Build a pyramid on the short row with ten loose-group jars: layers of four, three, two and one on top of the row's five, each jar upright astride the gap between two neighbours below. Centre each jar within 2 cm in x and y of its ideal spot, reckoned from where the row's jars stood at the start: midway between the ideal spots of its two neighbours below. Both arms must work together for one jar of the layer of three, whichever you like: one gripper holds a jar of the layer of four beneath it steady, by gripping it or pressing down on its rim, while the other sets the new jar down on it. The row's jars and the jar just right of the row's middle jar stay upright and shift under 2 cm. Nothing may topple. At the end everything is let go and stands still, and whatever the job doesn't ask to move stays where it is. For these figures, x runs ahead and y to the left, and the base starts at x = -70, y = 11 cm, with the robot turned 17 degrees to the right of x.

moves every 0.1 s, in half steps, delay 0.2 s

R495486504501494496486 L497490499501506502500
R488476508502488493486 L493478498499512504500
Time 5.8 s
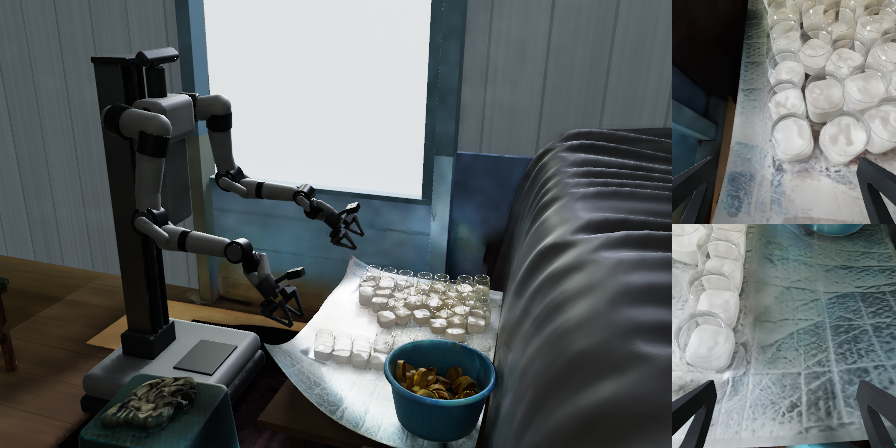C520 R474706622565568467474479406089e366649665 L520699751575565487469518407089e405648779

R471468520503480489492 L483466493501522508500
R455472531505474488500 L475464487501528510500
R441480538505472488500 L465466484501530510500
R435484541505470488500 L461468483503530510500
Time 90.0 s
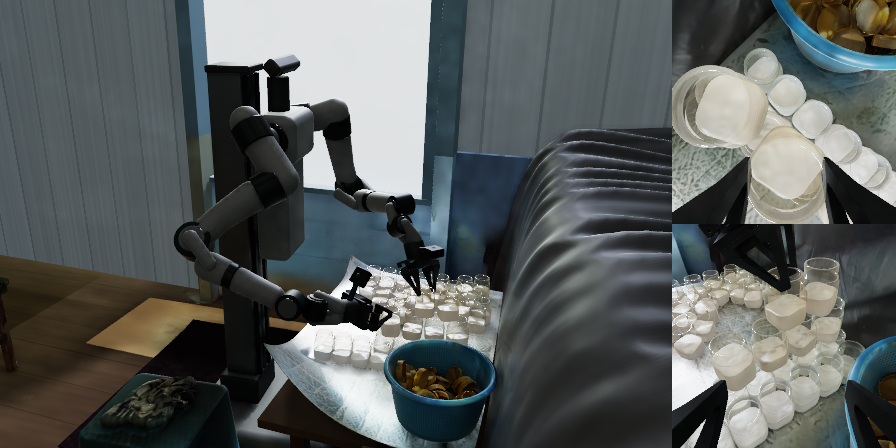C520 R530686603574527562564500423074e414638598 L562688628523585453411500455048e510641719

L499458498
L499462519502510499500
L498474540502520499500
R497510511502502499500 L495502566504526499500
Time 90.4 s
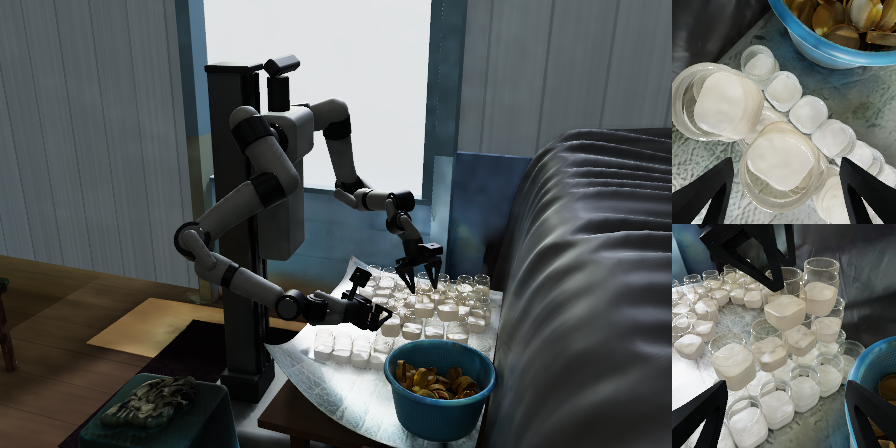C520 R530686603574527562564500423074e414638598 L560685628522586453410499457067e511639721

R494518524503506497500 L486522570504530501500
R495516522503506497500 L487522551504520501500
R491528529503510497500 L493520550504520499500
R492538541504514493500 L486520549501528498500
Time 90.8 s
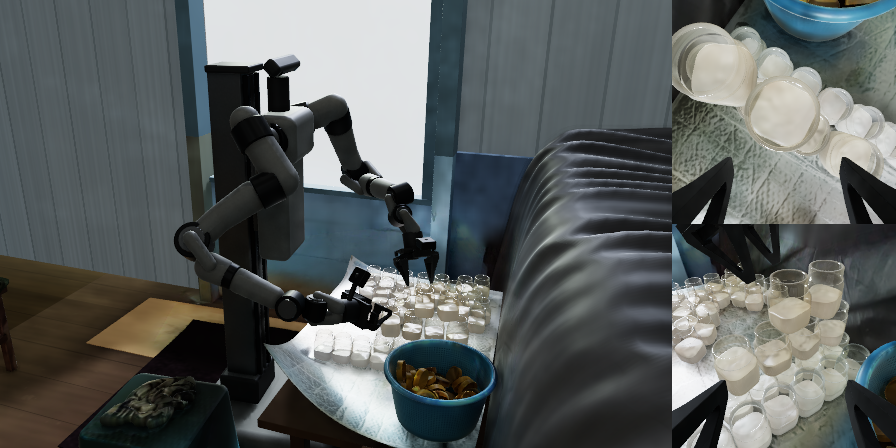C520 R529687606575525562563501423074e414639600 L558687640512587452404499474067e516630734

R493530537505510495500 L490520548504520499500
R493534535505512495500 L496522547506516498500
R496536540504516491500 L488522540501524498500
R496538549506514492500 L488526549504522499500
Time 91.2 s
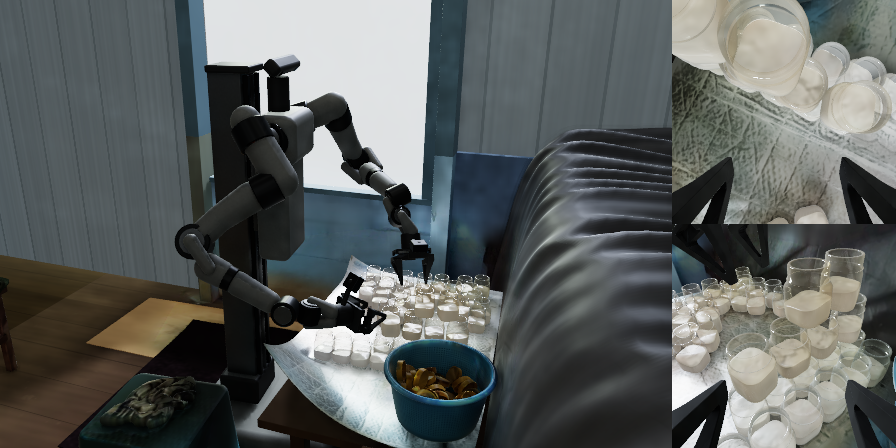C520 R527694614580520557558501418074e413642607 L555691648505588452401499489067e516622743

R497542544504516493500e511516526 L492532556506520498500
R503542543504518491500e521518523 L488530549504524499500
R504536545504512493500 L487528545504522499500
R514530529504512493500 L489532551504522499500
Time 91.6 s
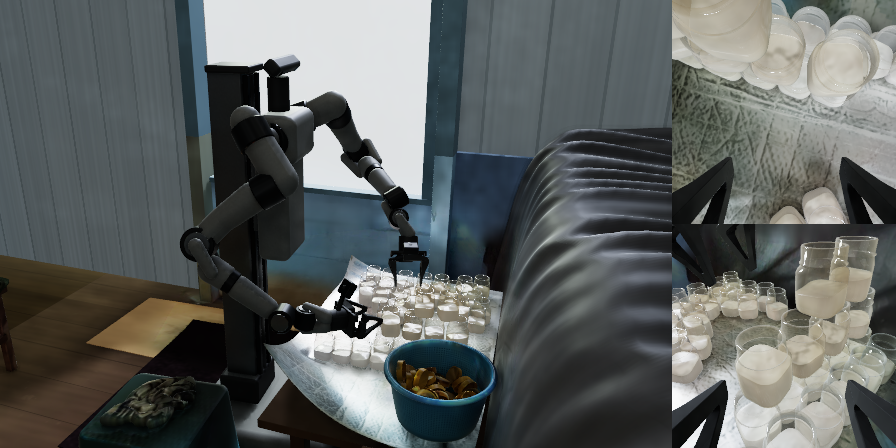C520 R526702624586514549549501413074e414645614 L552696656497588453400500506067e516616748

R522528527502512491500 L485536552504528499500
R520518520500508494500e532516504 L489530544504520499500
R513504509e518504483 L489530542504520499500
R505498495 L485534543502526499500
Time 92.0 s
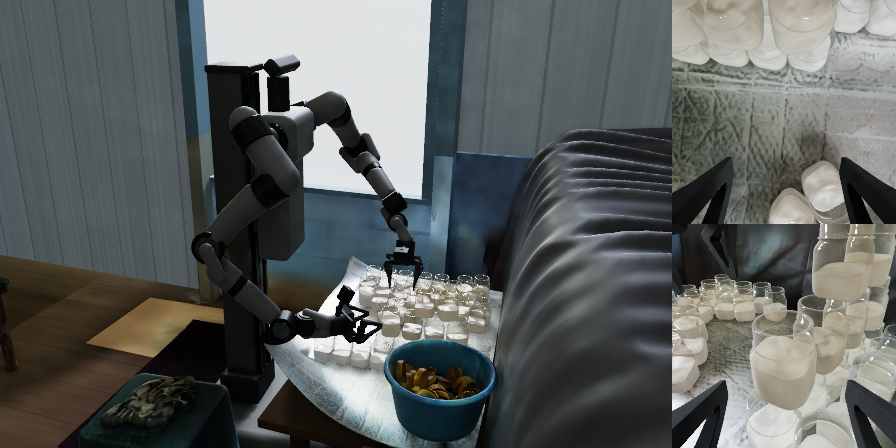C520 R528709631590509542542501409074e419649620 L548704666489589456403500524067e515612751

R501500489 L484532541504520501500
R501500496 L489530538504516499500
Re505496478 L486528526500518500500
Re505496474 L484528527502516499500
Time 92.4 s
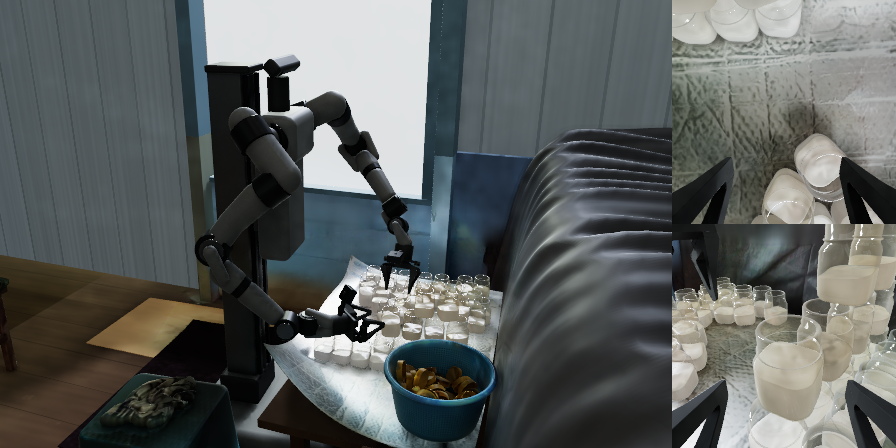C520 R529709632590508542542501409074e421650618 L546709674484590460408500538067e514611753

L485524523502512499500
R501498498 L487514512501508502500
L491516513501506502500
Re508494475 L492514508500508500500
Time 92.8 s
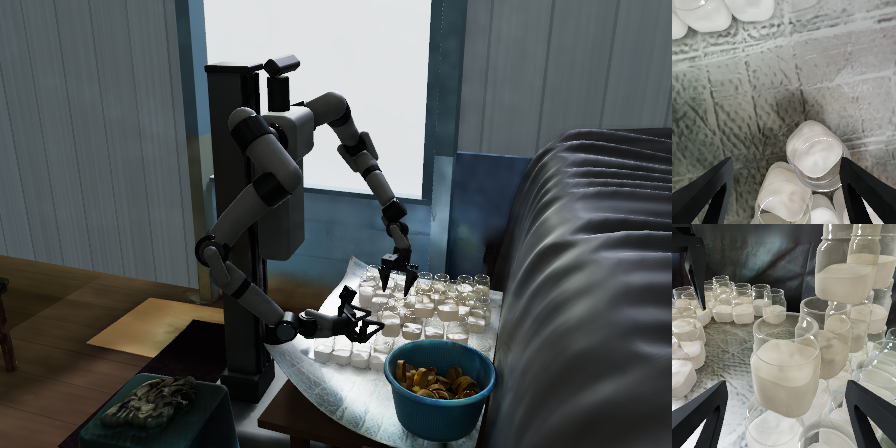C520 R529709631590508542542500409074e422649615 L544714679481591463412501548067e514611753

Re509494471 L494516508500508500500
L495514503500506500500
R501498496 L492514502500506500500
L492512502498506501500
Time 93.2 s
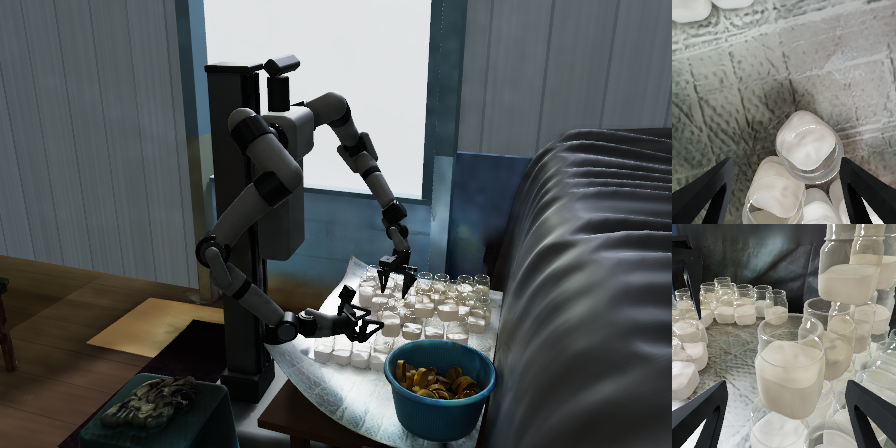C520 R529709632590508542542501409074e423649613 L544717682479592465415500552067e513611753

L496508499
Re509496481 L496506499
Re508496483 L497502495
L497500495
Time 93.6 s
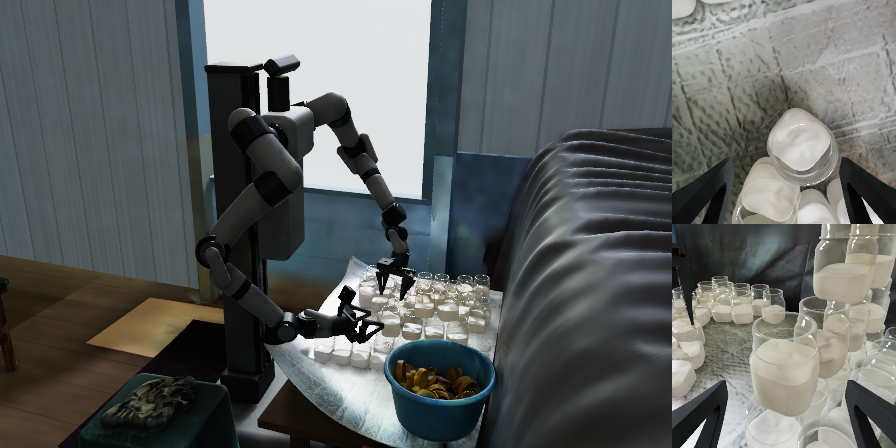C520 R529709631591508542542500409074e423649612 L542719683478592466416500555067e513612753

L497500495
L498500494
L499500496
hold
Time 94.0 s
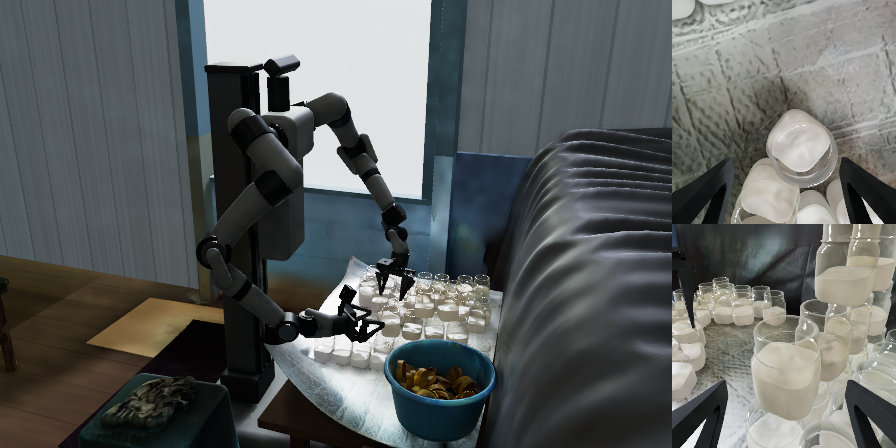C520 R529709632590508542542500409074e423648610 L542719683478591466416500555067e513613752

hold
hold
hold
hold
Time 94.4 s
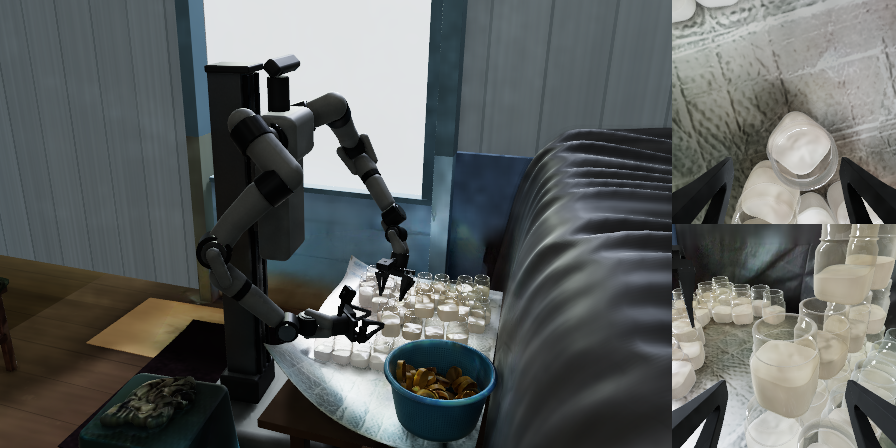C520 R529709631591508542542500409074e424648610 L542719682478591466416500555067e513613752

hold
R507504504 L489500505
R517506508 L478502510
R528506513 L480508510
R536506519 L486516510
R534506518 L493520506
R529506517 L497522503
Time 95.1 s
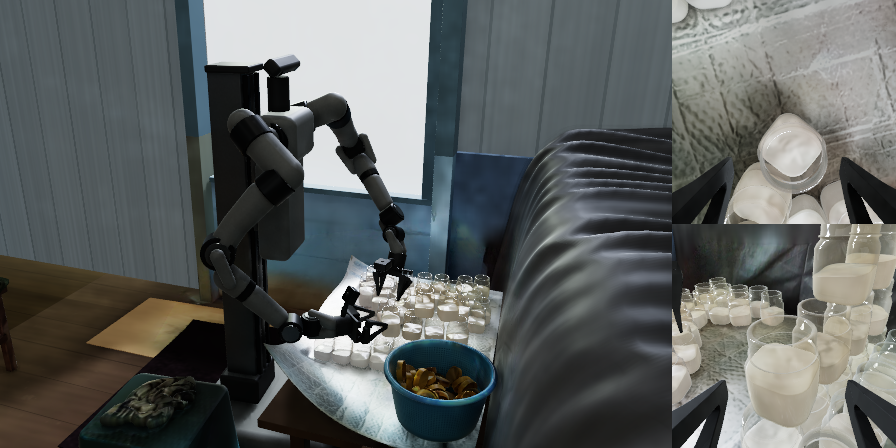C520 R533710632591507541541501409074e426650611 L540720683478591466417500555067e512613753

R524506514 L498520499
R518506514 L499516496
R511504511 L504510499
R511504511 L504510501
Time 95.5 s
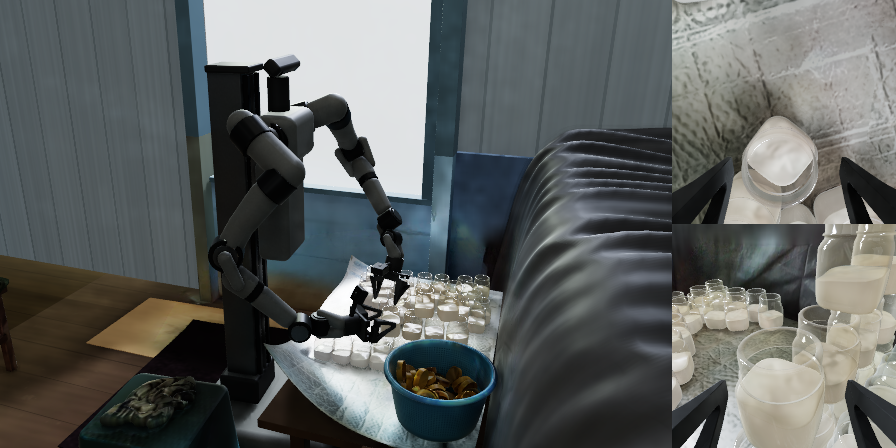C520 R538711635591507541541500409074e430652613 L538724684477591466417499555067e512615752

R513506511 L502514499
R513504511 L502518499
R513502511 L499516498
R509504510 L501510498
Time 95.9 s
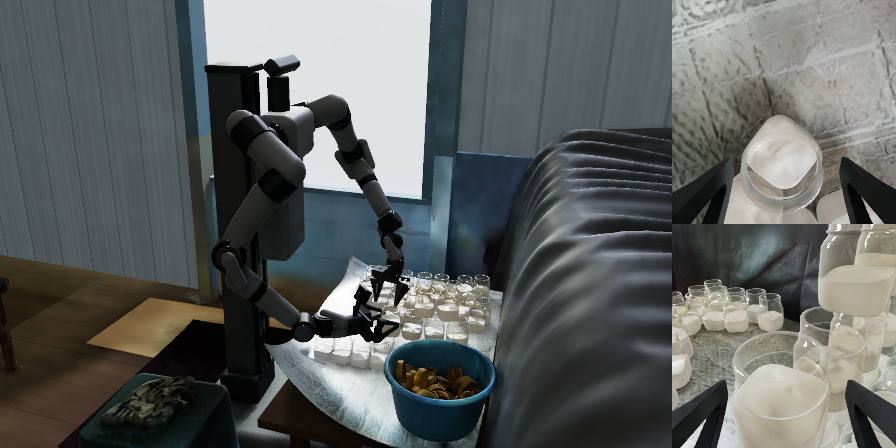C520 R540711636591507541541501409074e432652614 L538726684477591466417499555067e512616751

R504504507 L504504499
R502504506 L504500501
R500504506
R500504506
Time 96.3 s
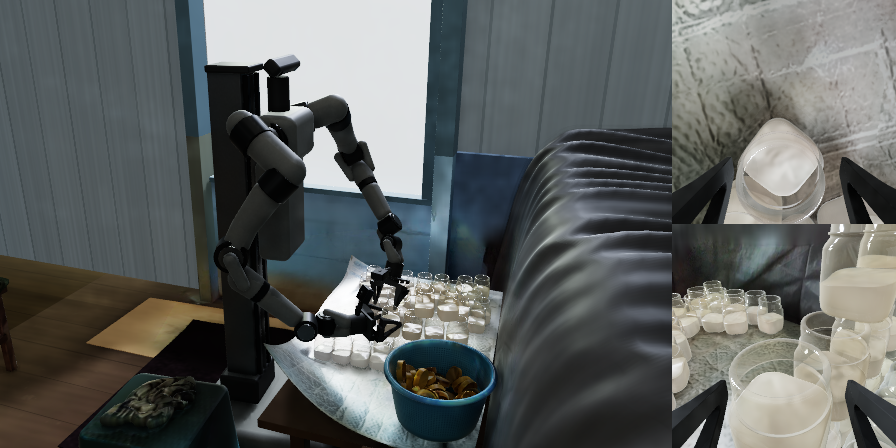C520 R542711636591507541541500409074e433653615 L538727684477591466417499555067e511618751

R500504506
hold
hold
hold
hold
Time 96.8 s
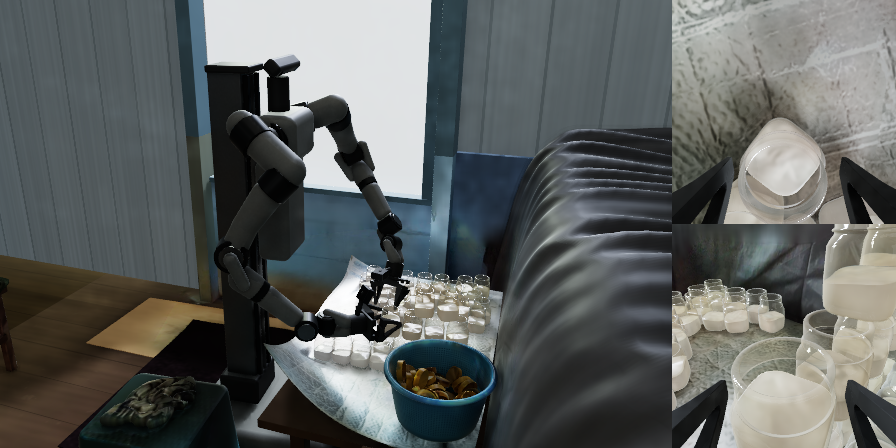C520 R542711637591507541542500409074e433653615 L538727684477591466417500555067e511618751

R500500500500500500495 L500500500500500500495
R500500500500500500495 L500500500500500500495
R500500500500500500490 L500500500500500500490
R500500500500500500490 L500500500500500500490
R500500500500500500490 L500500500500500500490
R500500500500500500490 L500500500500500500490
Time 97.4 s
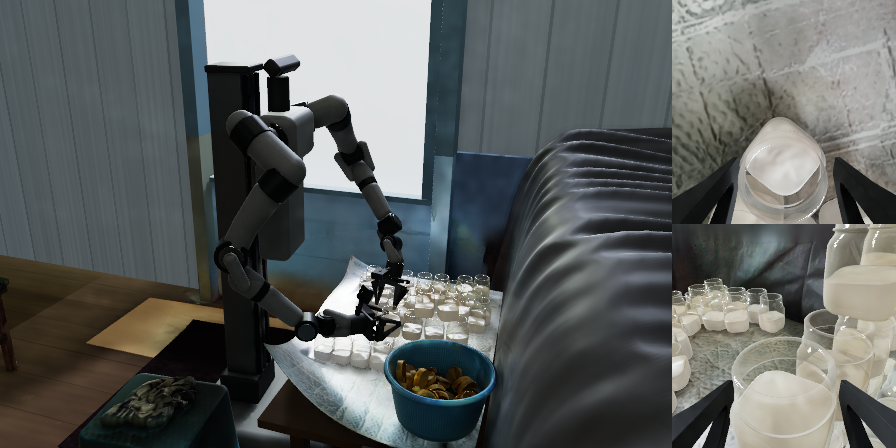C520 R542711637591508541542500409063e434653615 L538727684477591466417500555057e511618751

R500500500500500500490 L500500500500500500490
R500500500500500500490 L500500500500500500490
R500500500500500500495 L500500500500502500490
R500500500500500500495 L500500500500500500495
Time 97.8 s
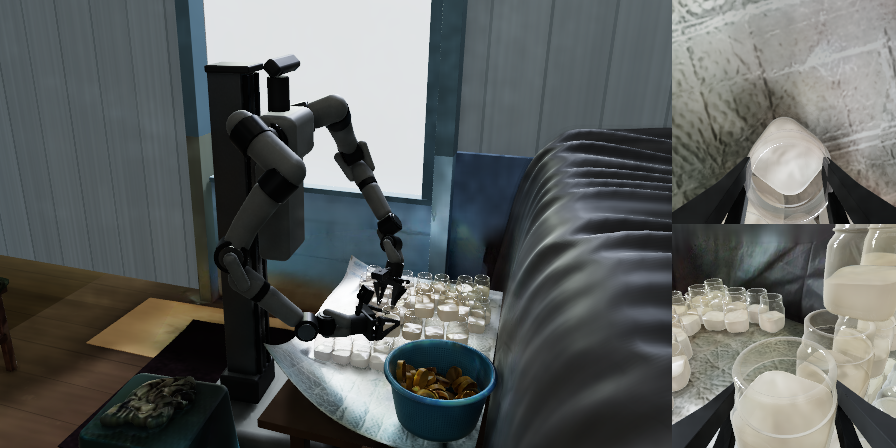C520 R542711637591508541542500409055e434653615 L538727684477591466417500555045e511618751

R500500500500500500495 L500502500502500501495
R500500500500500500505 L500484500502496501495
L499464498500492500505
L503440489500484500500
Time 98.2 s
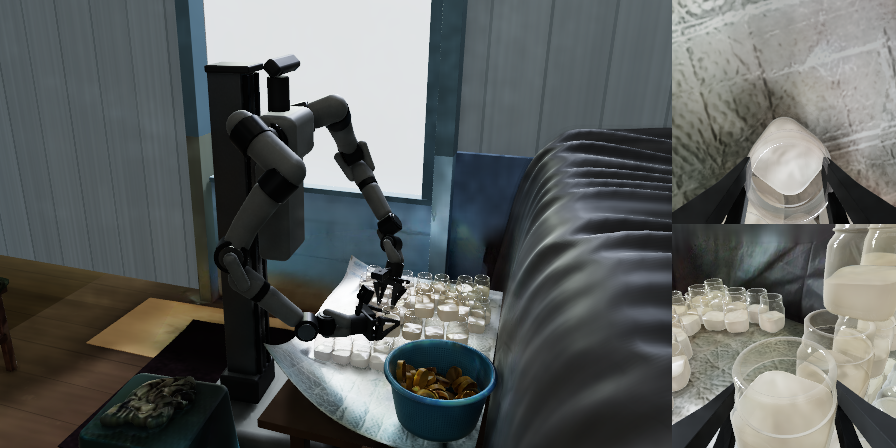C520 R542711637591508541542500409055e434653615 L538727684477591466416500555045e511617751

L507430481499476498500
L509452485499484498500
L504456482499484498500
L500446477502476499500
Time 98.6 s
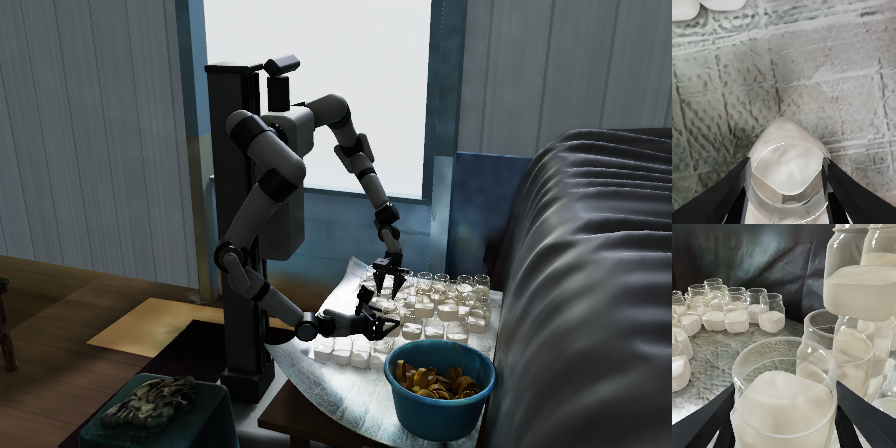C520 R542711637591508541542500409055e434653615 L538717681481591463411500545045e511612755

L499440465498480501500
L509442463498480499500
L507442463499474498500
L505446464499478498500
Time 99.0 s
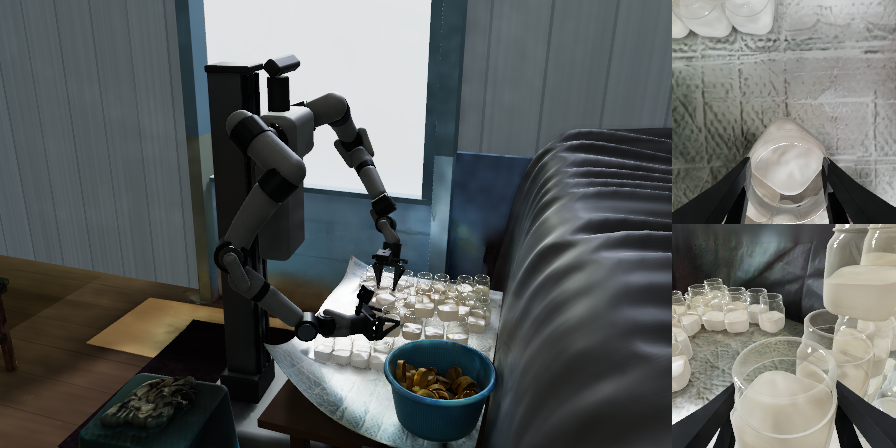C520 R542711637591508541542500409055e434653615 L538708676486591461405499532045e511608756

L505448457499480498500
L506446453500476500500
L502448446496480501500
L507450442498480499500
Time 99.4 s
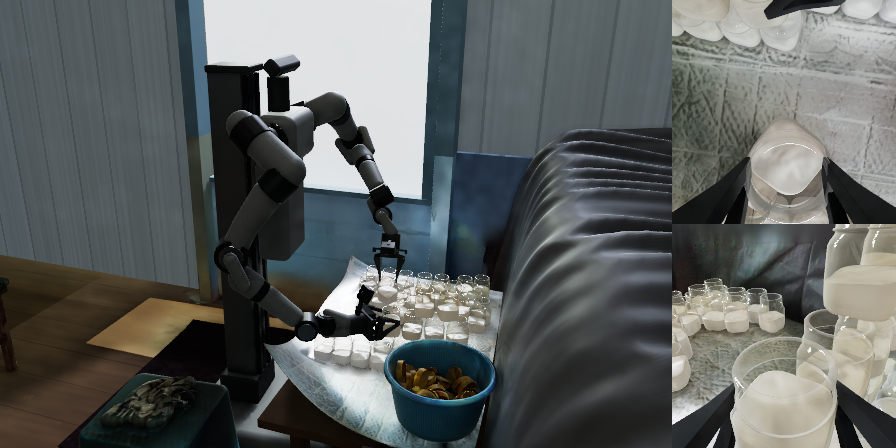C520 R542711637591508541542500409055e434653615 L539699671493592462401499514045e512607756

L507454442499476498500
L502456437496480499500
L499464434496480501500
L501472434499476502500
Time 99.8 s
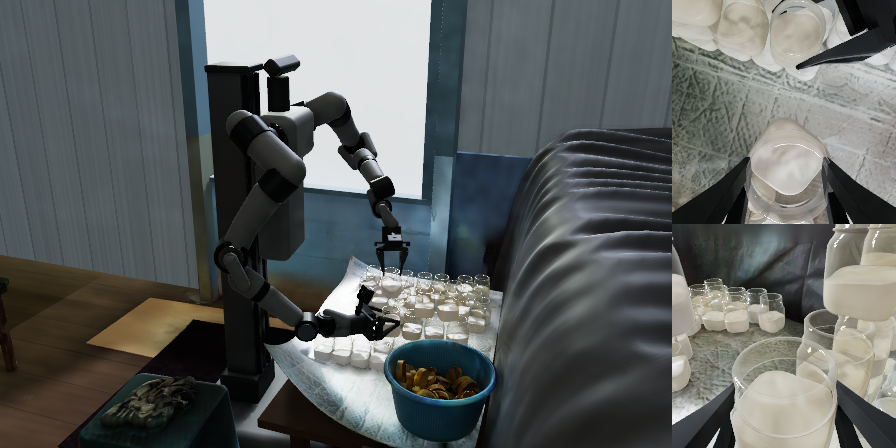C520 R542711637591508541542500409055e434653615 L541689660501592461400501498045e514613751

L500470432494480502500e506554445
L499478428494480502500e503556435
L509492433500476500500
L511494433498478499500
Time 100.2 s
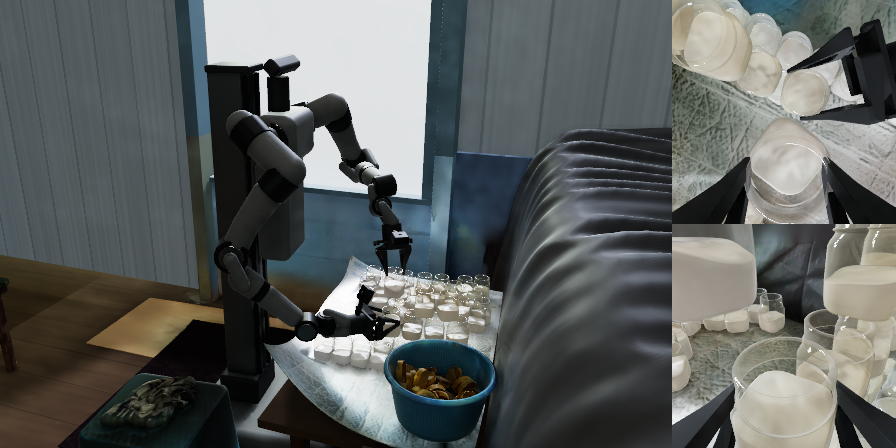C520 R542711637591508541542500409055e434653615 L542684648507592460402500482045e515625741

L496500437495484503500
L500508454497486505500
L505506464499488502500
L502500477500494500500
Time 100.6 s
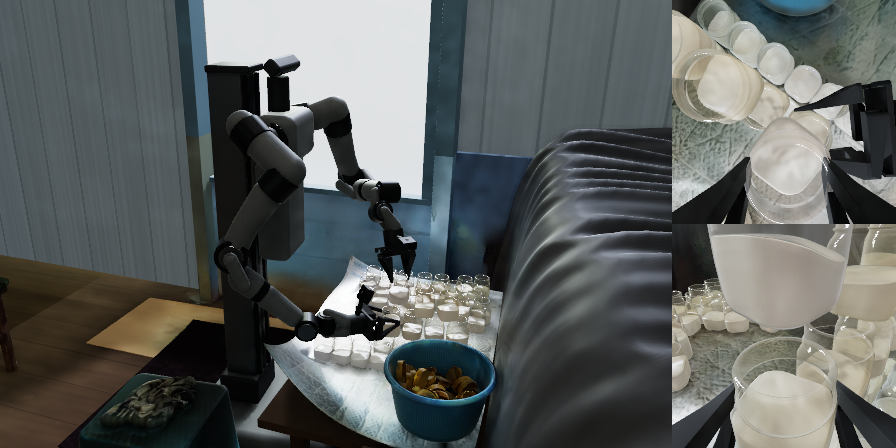C520 R542711637591508541542500409055e434653615 L544684637514591462405501468045e512636728

L501506489
L508514498
L508512498
L505508497e493506496
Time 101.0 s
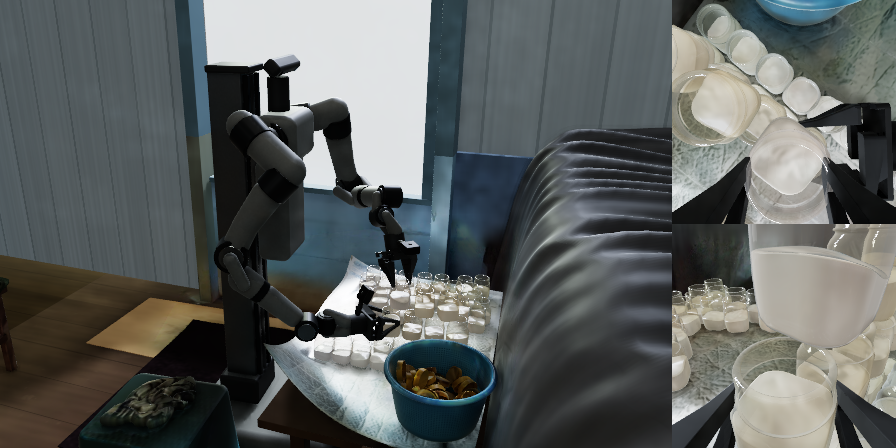C520 R542711637591508541542500409055e434653615 L545686633515592463407500464045e510639722

L505508495e493506498
L500510494
L496506493
L498506494
